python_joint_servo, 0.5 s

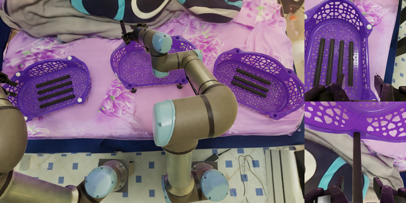R joints 100 -57 97 -182 -62 -20, 720 165 231, 59 59 -55, -71 71 0, 56. L joints 134 -61 69 -77 -107 -65, 389 681 239, -5 -45 -89, -92 -33 22, 57. Camera 121 1 1034, 27 3 -96, 2 -100 -3
right.servo_j([1.748, -0.993, 1.688, -3.179, -1.079, -0.345])
right.gripper.move(0.056)
left.servo_j([2.336, -1.069, 1.201, -1.344, -1.867, -1.134])
left.gripper.move(0.057)

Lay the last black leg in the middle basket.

right.servo_j([1.771, -0.922, 1.615, -3.184, -1.096, -0.330])
right.gripper.move(0.038)
left.gripper.move(0.056)
